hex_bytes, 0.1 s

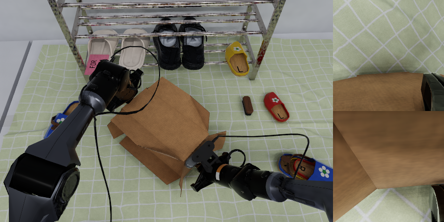R 98 753 278, -39 81 43, 73 -1 69, 0. L -115 638 465, 4 91 40, 61 -34 71, 0. Camera 777, 0 84 54, 100 0 0

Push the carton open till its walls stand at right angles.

7F68008048007F77FAFFF8978087F97FD80C7FBFEF
